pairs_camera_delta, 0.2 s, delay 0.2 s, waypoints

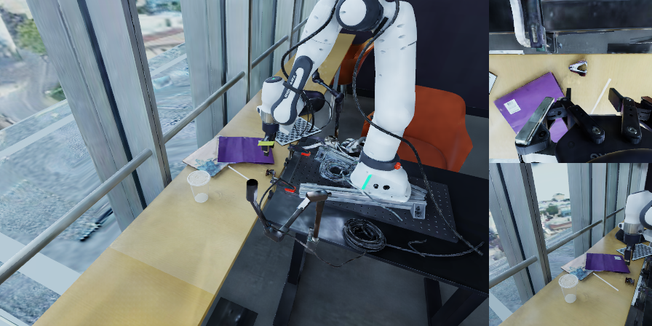R 113 -57 1334, 1 78 62, -41 57 -71, 66. Camera 935, 0 -78 -62

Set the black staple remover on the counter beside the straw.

position x=-7 y=+29 z=+31 rotation rx=-0.1 ry=-0.4 rz=+0.3 grip=+1
